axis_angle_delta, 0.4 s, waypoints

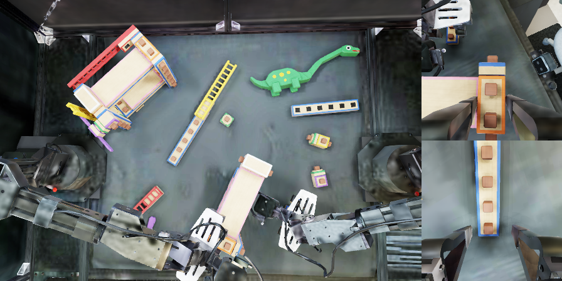R -130 -172 35, 0 0 -100, -91 41 0, 53. L -170 19 191, -16 -44 -88, -91 41 -4, 31. Camera -6 5 862, 10 6 -99, 0 -100 -6

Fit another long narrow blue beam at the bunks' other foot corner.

right position: 0.2 -0.4 -2.1; rotation: -0.91 -0.41 0.08 0.6; gripper: 5.4
left position: 0.0 0.0 0.0; rotation: 0.74 -0.30 0.60 0.1; gripper: 0.0
